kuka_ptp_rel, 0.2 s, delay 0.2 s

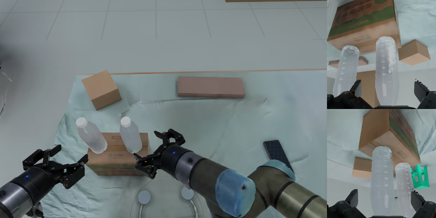R joints 121 -83 116 -180 -77 -8, 459 58 322, 57 63 -53, -74 67 0, 88. L joints 36 -119 143 -169 -64 -18, 440 270 325, 79 -32 -53, 38 93 0, 88. Camera 221 10 887, 54 -1 -84, -3 -100 0

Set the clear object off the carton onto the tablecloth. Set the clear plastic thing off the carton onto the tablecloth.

R: PTP_REL {A1 0.57, A2 3.50, A3 -2.48, A4 -1.09, A5 -0.48, A6 0.32}
L: PTP_REL {A1 2.00, A2 5.60, A3 -1.31, A4 -4.77, A5 -1.65, A6 1.23}
